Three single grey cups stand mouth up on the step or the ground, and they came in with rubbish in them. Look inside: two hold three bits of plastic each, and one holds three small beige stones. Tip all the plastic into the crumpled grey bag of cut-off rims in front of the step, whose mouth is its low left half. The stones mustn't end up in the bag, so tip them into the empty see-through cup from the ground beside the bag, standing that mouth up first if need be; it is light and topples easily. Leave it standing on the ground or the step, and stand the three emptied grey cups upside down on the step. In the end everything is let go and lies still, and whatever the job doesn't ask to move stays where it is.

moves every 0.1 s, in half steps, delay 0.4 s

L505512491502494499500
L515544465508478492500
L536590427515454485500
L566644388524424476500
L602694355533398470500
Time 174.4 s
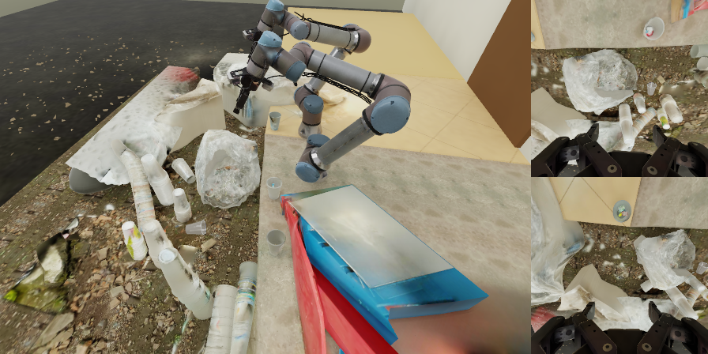C544 R478646627453588502496500400087 L469648506453588503492500400088

L589664380528412475500
L620692371532396473500
L649710373535382471500
L627670400529404476500
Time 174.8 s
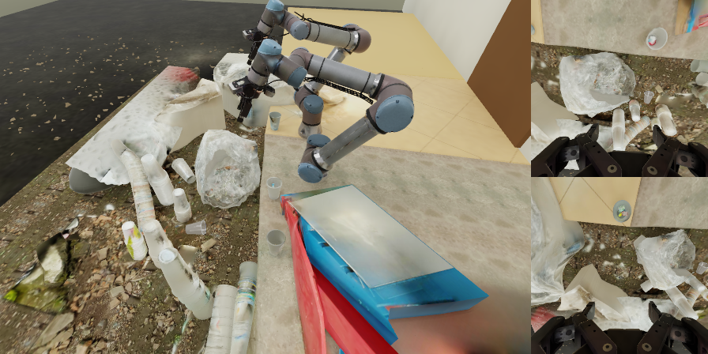C544 R478646627453588502496500400087 L473657499457590501509505401088

L652688404533392475500
L668692420535388476500
L635652440529410481500
L643650452529408481500
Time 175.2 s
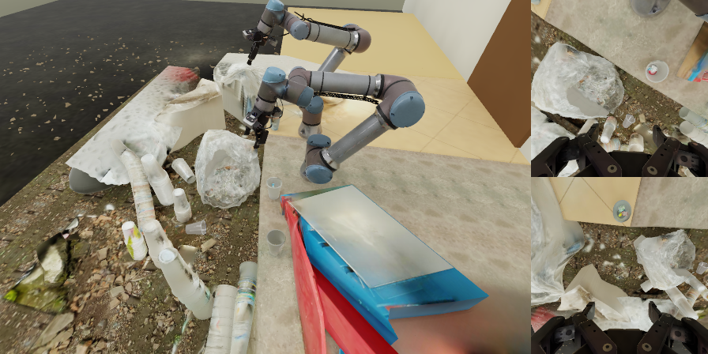C544 R478646627453588502496500400087 L487680483469595497551514415088

L632634468525416482500
L611610479520430485500
L580578489513450490500
L550546493508470494500
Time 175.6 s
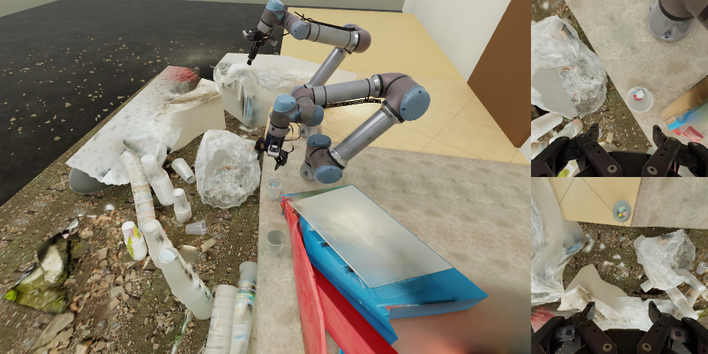C544 R478646627453588502496500400087 L505702473480598499583517446088

L525524498505484498500
L513512499502492499500
L506506499
L503504501
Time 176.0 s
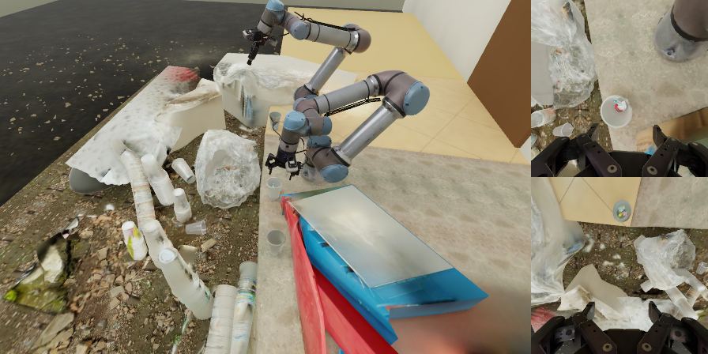C544 R478646627453588502496500400087 L518715469486599502596514475088

hold
hold
hold
hold
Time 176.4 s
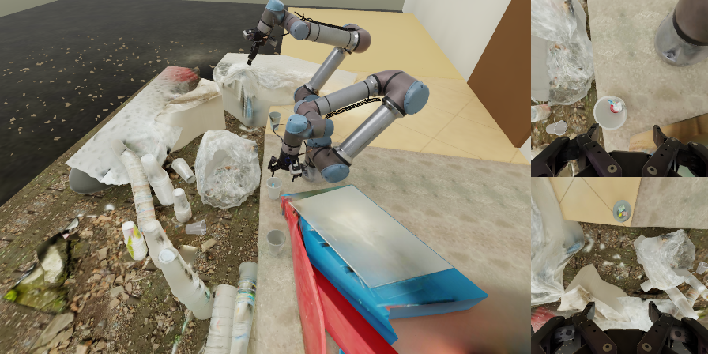C544 R478646627453588502496500400087 L520717469486599503597514479088

L502510505500500500460
L505520511500500500460
L508528518500500500460
L510534522
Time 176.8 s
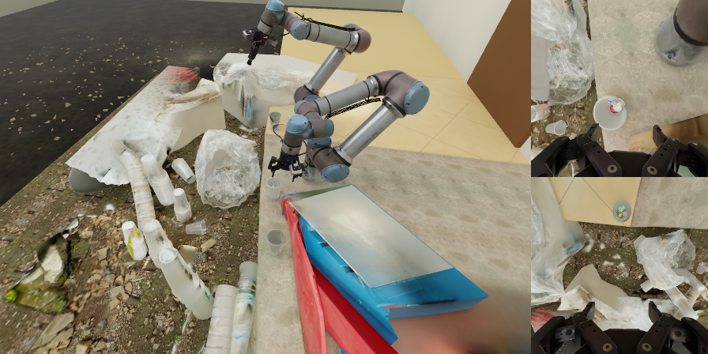C544 R478646627453588502496500400087 L520717469486599503597514480088

L509532520500500500460
L505534515500500500468
L500538511500500500479
L496542506500500500479
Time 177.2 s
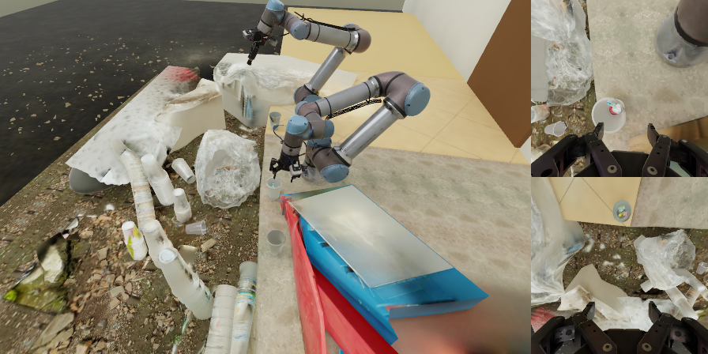C544 R478646627453588502496500400087 L521719471486599503597514480066

L495546504500500500491
L495548502
L495548502
L496542502
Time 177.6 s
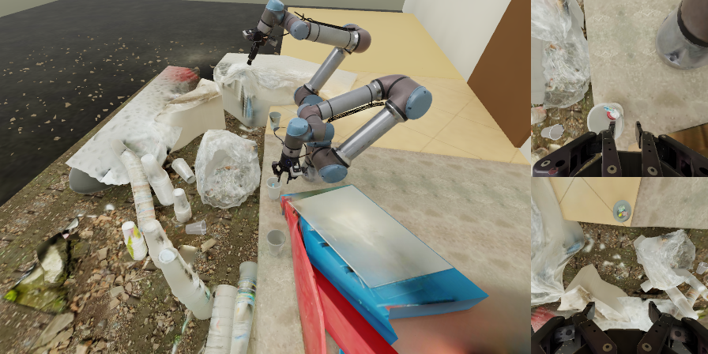C544 R478646627453588502496500400087 L522723473486599503597514480032

L496530502500500500474
L498520501500500500474
L500510500500500500474
L500506500
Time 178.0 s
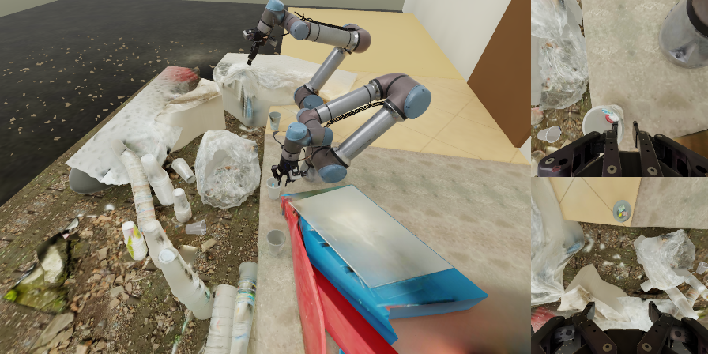C544 R478646627453588502496500400087 L521729473486599503597514480027

L500504500502500499487
hold
L502490499
L503478501
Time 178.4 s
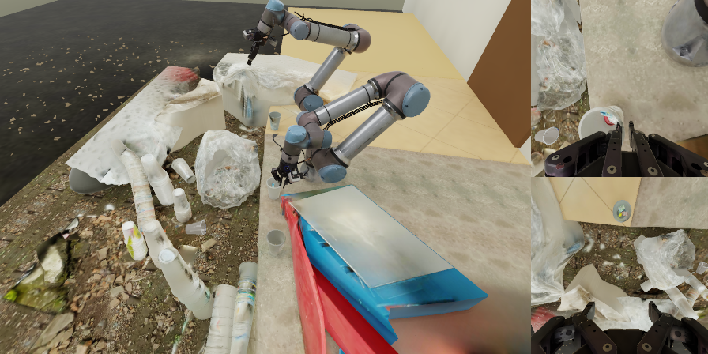C544 R478646627453588502496500400087 L521732473486599502597514480008

L503448501
L500418500
L500428500
L500444500
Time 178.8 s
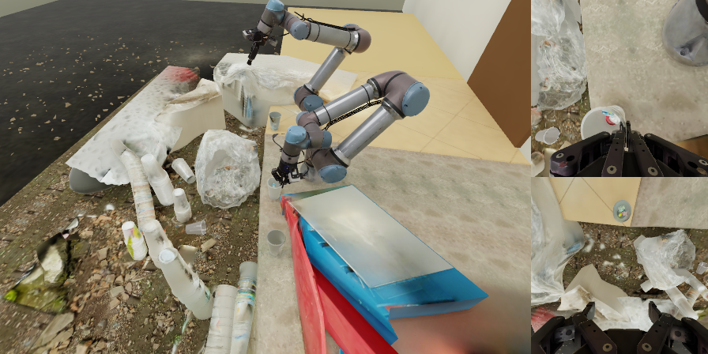C544 R478646627453588502496500400087 L520732473486599503597514480003

L500466500
L500482500
L500490500
L499494498
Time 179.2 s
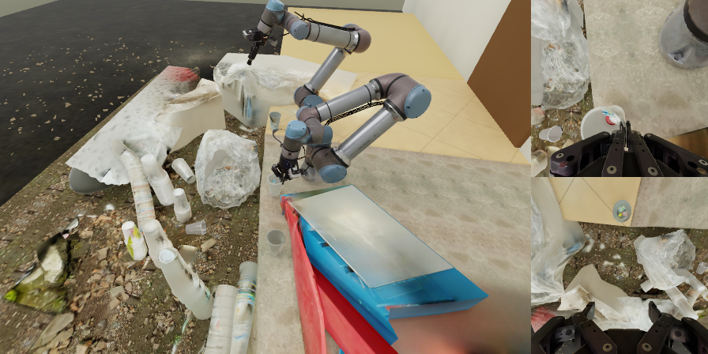C544 R478646627453588502496500400087 L521725473486599503597514480003

L499496498
hold
hold
hold
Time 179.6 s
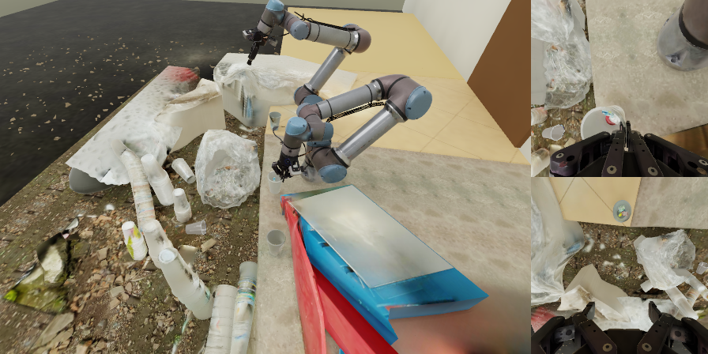C544 R478646627453588502496500400087 L521722473486599503597514480003

L497494503502500499498
L489484514507494495498
L476468530517486488498
L459450551528474479498
L441428570537462470498
L421410589545450458498
L402394604551440447498
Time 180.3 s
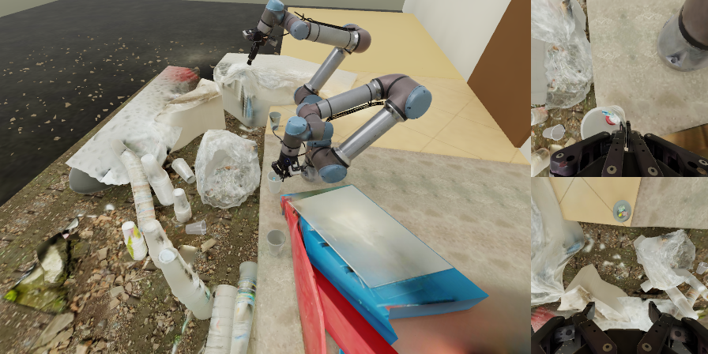C544 R478646627453588502496500400087 L520721473487599504597514481003

L382382615553430437498
L364376623553424426498
L349374628551420416498
L336378629547418409498
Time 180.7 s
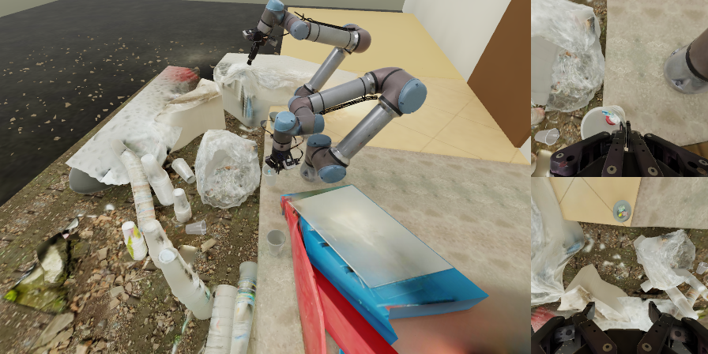C544 R478646627453588502496500400087 L514713481496598517600504496003

L326386627542418403498
L321398620535422401498
L323412613529426402498
L331428603522434407498
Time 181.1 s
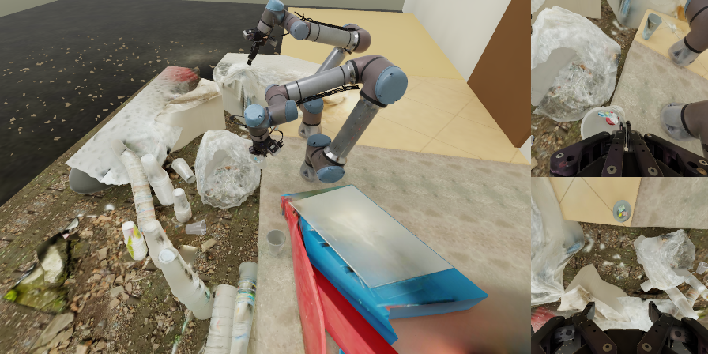C544 R478646627453588502496500400087 L499699495515590541594474524003

L347444589518444416498
L372460572512456429498
L405474553510468448498
L439486536504480465498
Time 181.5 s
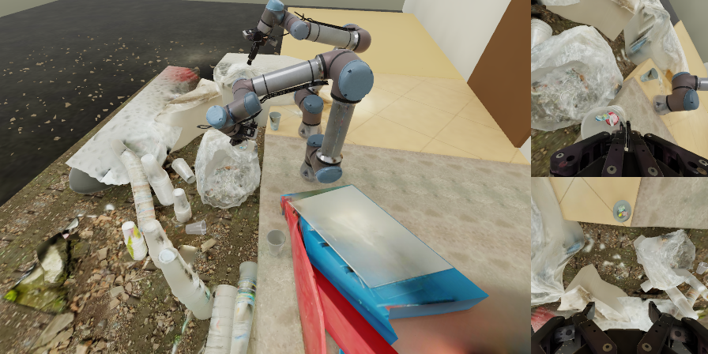C544 R478646627453588502496500400087 L478686510531572562564436543003

L466492522502488479498
L481496513501494488498
L492498508
L497498503
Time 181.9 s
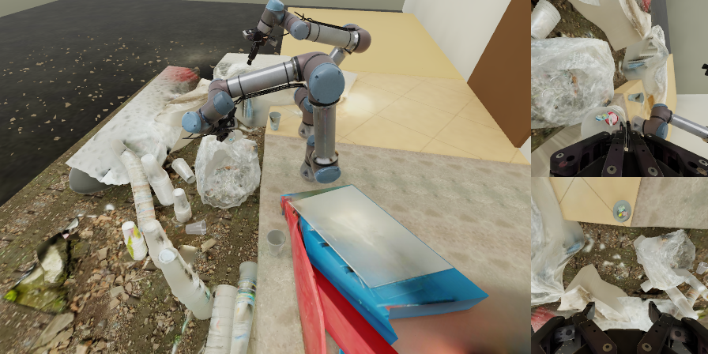C544 R478646627453588502496500400087 L462680518537557573532418548003

hold
hold
hold
hold
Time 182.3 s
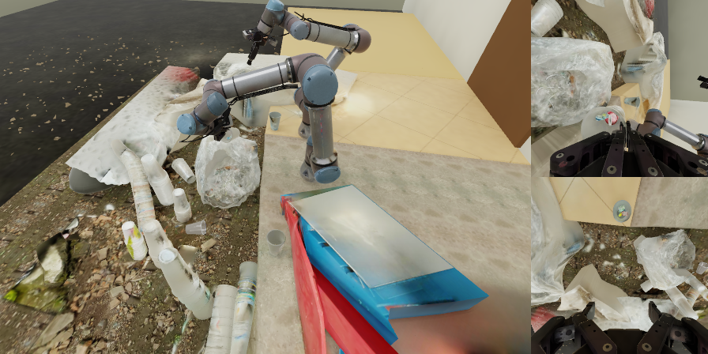C544 R478646627453588502496500400087 L458680520538554575525416548003

R498500496498502501500
R496498486493508503500
R492494471483516505500
R488490453471524508500
R485486437460532509500
R484484424452538510500
